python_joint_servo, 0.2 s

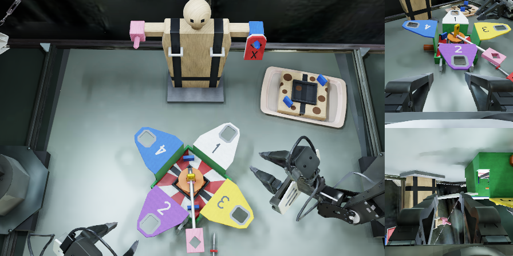R joints 17 4 62 -112 54 156, 57 -120 81, 55 72 -42, -79 61 0, 31. L joints -53 12 36 60 77 -140, -107 162 104, 68 -55 -48, -62 -78 1, 51. Camera -176 27 808, 40 0 -92, 2 -100 0
right.servo_j([0.298, 0.071, 1.087, -1.960, 0.943, 2.729])
right.gripper.move(0.031)
left.servo_j([-0.929, 0.213, 0.633, 1.046, 1.349, -2.442])
left.gripper.move(0.051)

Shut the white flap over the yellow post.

right.servo_j([0.271, 0.116, 1.085, -2.000, 0.964, 2.771])
right.gripper.move(0.032)
left.servo_j([-0.936, 0.263, 0.650, 1.056, 1.331, -2.474])
left.gripper.move(0.052)
